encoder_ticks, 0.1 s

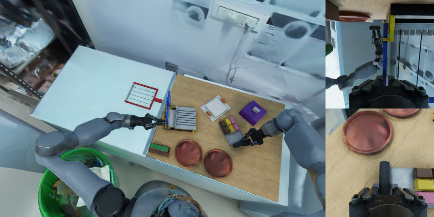R joints -119 -51 59 72 49 36 -71, 479 -289 64, -24 30 -92, 78 63 0, 24. L joints 166 16 -100 -94 87 42 -61, 421 149 169, 22 -96 19, 97 23 0, 9. Camera 104 57 1068, 39 14 -91, 33 -95 0
693,1470,2714,2862,2608,2461,1241,24,3939,2225,914,979,3036,2522,1352,9

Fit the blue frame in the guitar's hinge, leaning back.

693,1470,2714,2862,2608,2461,1241,0,3938,2220,916,987,3033,2522,1342,0
